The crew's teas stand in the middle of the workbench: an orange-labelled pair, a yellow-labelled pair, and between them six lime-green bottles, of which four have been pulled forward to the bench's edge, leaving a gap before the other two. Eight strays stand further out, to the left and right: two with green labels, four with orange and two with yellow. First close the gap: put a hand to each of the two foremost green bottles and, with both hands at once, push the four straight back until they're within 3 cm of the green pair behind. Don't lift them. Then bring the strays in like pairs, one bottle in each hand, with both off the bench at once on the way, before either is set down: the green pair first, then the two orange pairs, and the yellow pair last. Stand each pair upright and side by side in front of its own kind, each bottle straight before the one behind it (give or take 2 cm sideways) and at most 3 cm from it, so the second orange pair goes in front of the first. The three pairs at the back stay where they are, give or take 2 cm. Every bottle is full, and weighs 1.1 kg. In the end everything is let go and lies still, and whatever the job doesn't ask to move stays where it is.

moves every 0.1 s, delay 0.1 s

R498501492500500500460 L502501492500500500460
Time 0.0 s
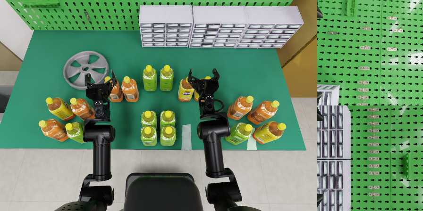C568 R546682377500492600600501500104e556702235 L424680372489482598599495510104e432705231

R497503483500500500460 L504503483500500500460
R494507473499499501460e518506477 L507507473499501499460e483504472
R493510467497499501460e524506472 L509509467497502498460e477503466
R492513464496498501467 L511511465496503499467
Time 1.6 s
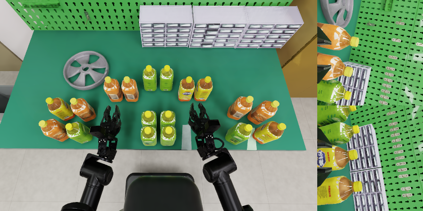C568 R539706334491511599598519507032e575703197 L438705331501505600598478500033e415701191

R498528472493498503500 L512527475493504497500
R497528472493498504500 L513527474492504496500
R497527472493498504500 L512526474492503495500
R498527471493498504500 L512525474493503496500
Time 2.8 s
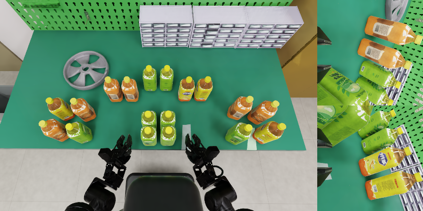C568 R534734301482534592593536505032e578693172 L452734300515533593593462498033e411690172

R485518467493499503500 L516517469493502497500
R481515469495499503500 L520515470494501498500
R479515471495499502500 L522514472495501498500
R474515475495499502500 L527514476495501497500
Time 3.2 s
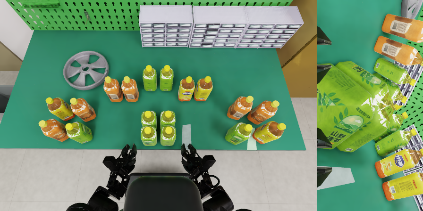C568 R528740289479540589592540504032e576689165 L458740289518539590591459499033e412686167

R471514479495500502500 L529514480495501498500
R470511487496500502500e492505502 L531510488496501498500e507506504
R472508493e495507507 L528508494497501499500e504508508
R476504498 L524504498
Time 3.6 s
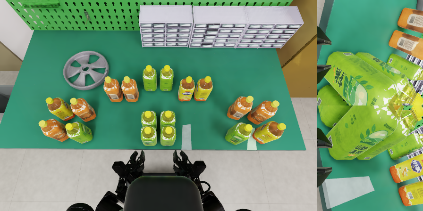C568 R517745282479544587591542501032e572689163 L469745282520545587590457501033e416687165

R486502499 L514503499
R489502500 L512502500
R489502500e502505508 L511502501e499506508
R488502500e504506510 L512502501e497506510
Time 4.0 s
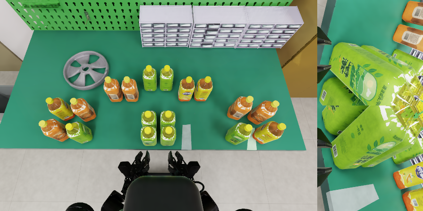C568 R511747282478544587591542501032e570691165 L475746282520545587590457501033e418689167

R490501500 L511502500
R491501500 L509501500
R492502500 L508501500
R492502501 L508501501e498505508
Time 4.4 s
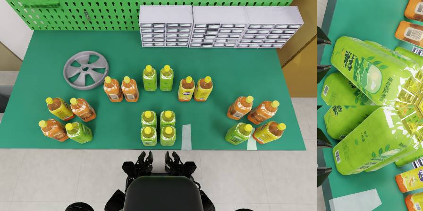C568 R508747282478544587591542502032e570693168 L479746282521545587590457501033e417691169

R492501501e504504509 L508502500e496505509
R495500501e506503508 L506501500
R497500500 L503501500
hold
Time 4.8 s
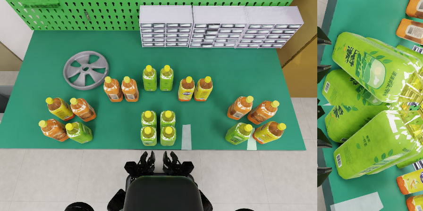C568 R505747282478544587591542502032e570694170 L481747282521545587590457501033e417692172

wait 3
R500500508 L500500508
R500500516 L500500515
R501499522 L499499521
R501499522 L498499522
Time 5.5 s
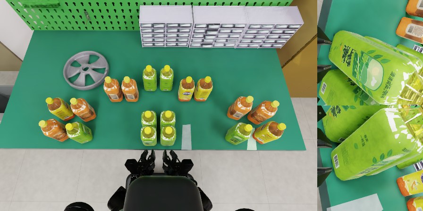C568 R505748285477545587591542502032e570696172 L482747285521545587590457500033e417694174

R501499522e504509520 L498499522e497509519
R501498522e506509522 L499499521e495509520
R500498527 L500499525
R500498531 L499498531
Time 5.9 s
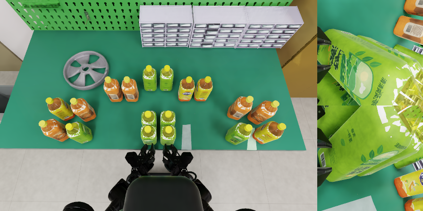C568 R505749293478545586591542502032e570699179 L481748292521546586590457501033e417697181

R502496536 L497496537
R503494538 L496495538
R502494539e501509533 L496495538
R502494538e503508535 L496495537e499509531
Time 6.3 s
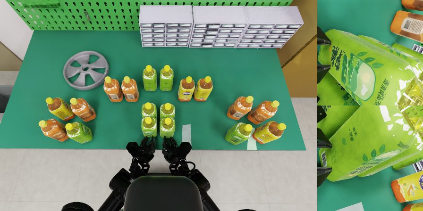C568 R505749304477546586591542501032e568703188 L482748304521546586590457501033e419701189

R502494538 L496494537e497508533
R502495537 L497495537
R502495537 L498495537
R503495538 L497495537
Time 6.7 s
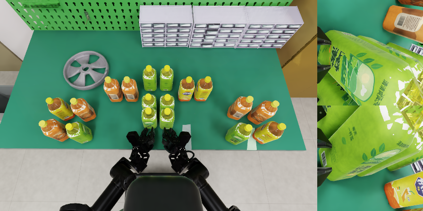C568 R505749317477546586591542502032e568705200 L481748317521546586590457501033e419704200

R503495535e501501532 L496495534
R503495530e504500530 L497495530e499502527
R502495525 L498495525e496500524
R502495516 L498495516
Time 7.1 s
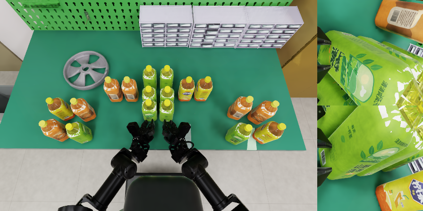C568 R505749328477545586591542502032e568706210 L481748328521546586590457501033e421705209

R501496513 L498496512
R501497513e505498515 L498497512
R501496514e506497517 L498497513
R502496513 L498497512e496498513
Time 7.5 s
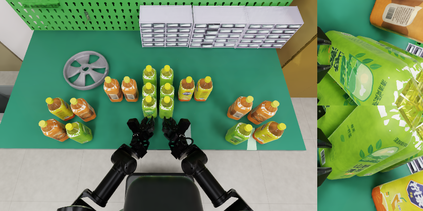C568 R505749332477545586591542502032e568706214 L481748332521546586591458500033e420705214

R502496511 L498497511e495498513
R502496511 L498497511
R501496511 L498497511
R501496510e505497512 L498497509
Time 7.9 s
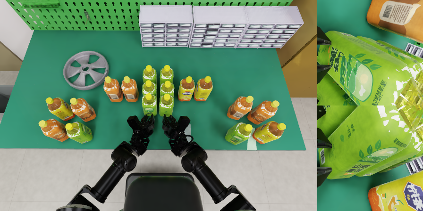C568 R505749335477545586591542502032e568705218 L480748335521546587590457501033e420705218

R502496507e506497509 L499497506
R502497504 L499497504
R502497503 L499497503e497499504
R502497503 L499497503
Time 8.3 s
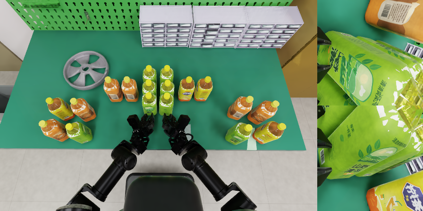C568 R505748337477545586591542502032e569704220 L480748336521546587590457501033e420705219

R501497503 L499496503
R501497503 L499496503
R501497502 L499497502
R501498501 L499497502
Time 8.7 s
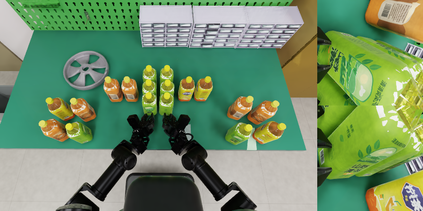C568 R505748337478545587591542502032e570704220 L480748336521546586590457501033e419705219

R501498501 L499497502
R501498501 L499497502
R503495494500500501529 L497493495501499499529
R505491487500500500529 L495489488501499499529
R512489479499501499522 L488486481500500501521
R516488476499501498507 L482484478499500502506
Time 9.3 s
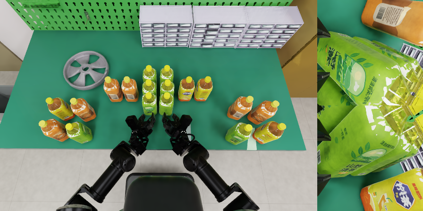C568 R508744335479543588591542501057e573704218 L479744334520544588590457501058e416704217

R521485479499501497500 L477480481500500503500
R522484481499501497500 L477480483500500503500
R523483483500502497500 L476480486500499504500
R523484484500502496500 L476480487500499504500
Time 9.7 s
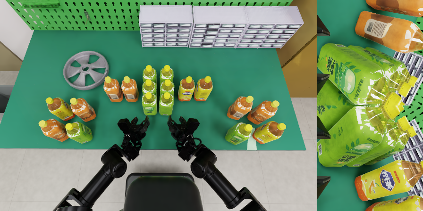C568 R517735329483543589592539499061e581701212 L469735328517544588592460502061e407700211

R523484484499502496500 L476480487500499504500
R524483485499502495500 L475480487500499505500
R524483485500502495500 L475480487500499505500
R524483486500503495500 L475479488501499505500
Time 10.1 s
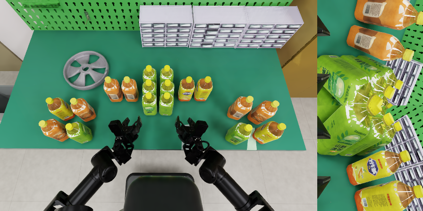C568 R527726325490543590594533495061e590697208 L459726324513544589594466503061e397695208

R524484486499503495500 L474480488501499506500
R524483487499503495500 L474481488500499506500
R525483487499503494500 L474480488500498506500
R525483486499503494500 L474480488500498506500
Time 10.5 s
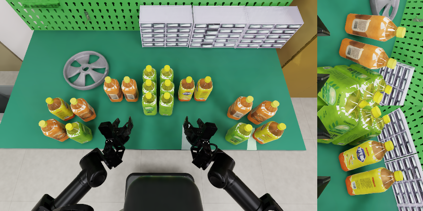C568 R537717321498542591596526490061e597692205 L449716320507543590596473505061e388688205

R525483487499503494500 L475481488499499506500
R525484487499503494500 L474481488500499506500
R525484487499503494500 L473481488500499506500e482475488
R526485486498503494500 L472483487499498506500
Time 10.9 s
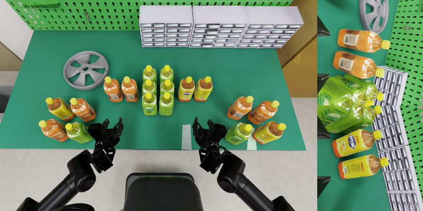C568 R548708317506541591597519485061e605685203 L438707317502542591598481507061e379678202

R527486486498503494500 L471483488499498506500
R527486486498503494500 L472484487500498506500
R528487486498503494500e517475488 L470485486500498506500
R528488486498503495500e517472487 L470488485499499505500
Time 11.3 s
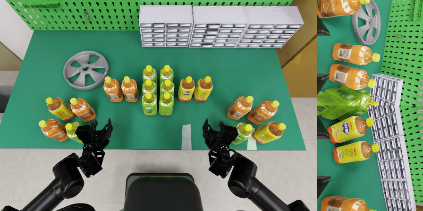C568 R559700312514541590597511480061e613676200 L427699313496541591599488510061e374667196

R530492484498503495500 L468490485498499505500
R531494483498503495500 L466494484498498505500
R531501481497502495500 L465498483499498504500
R531506481496502496500 L465503482499498504500
